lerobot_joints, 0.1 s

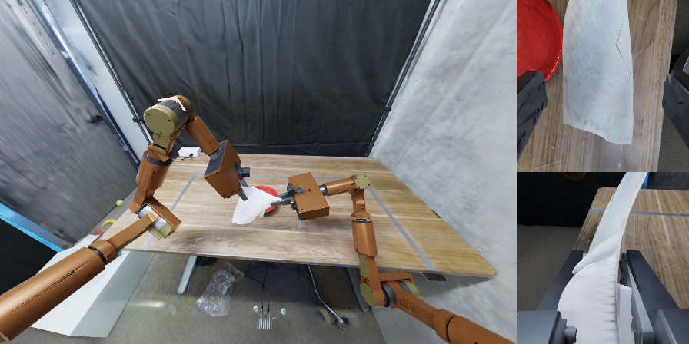R joints 159 -88 -76 -93 75 101 -49, 612 -53 198, -5 96 -26, 100 6 0, 10. L joints -14 91 -60 -94 -65 119 -2, 620 45 241, 2 -42 -91, -100 -5 0, 45. Base. Camera 289 -1 579, 79 0 -62, 0 -100 0
{"right_j1.pos": 159.2, "right_j2.pos": -88.3, "right_j3.pos": -75.6, "right_j4.pos": -93.3, "right_j5.pos": 75.4, "right_j6.pos": 100.9, "right_j7.pos": -49.1, "right_grip.pos": 12, "left_j1.pos": -13.7, "left_j2.pos": 91.1, "left_j3.pos": -60.3, "left_j4.pos": -94.4, "left_j5.pos": -65.2, "left_j6.pos": 119.2, "left_j7.pos": -2.2, "left_grip.pos": 54, "forward.pos": 0.0, "left.pos": 0.0, "turn_left.pos": 0.0}

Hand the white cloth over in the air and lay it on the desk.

{"right_j1.pos": 159.2, "right_j2.pos": -88.3, "right_j3.pos": -75.6, "right_j4.pos": -93.3, "right_j5.pos": 75.4, "right_j6.pos": 100.9, "right_j7.pos": -49.1, "right_grip.pos": 0, "left_j1.pos": -13.7, "left_j2.pos": 91.1, "left_j3.pos": -60.3, "left_j4.pos": -94.4, "left_j5.pos": -65.2, "left_j6.pos": 119.2, "left_j7.pos": -2.2, "left_grip.pos": 54, "forward.pos": -0.1, "left.pos": -0.1, "turn_left.pos": 0.0}
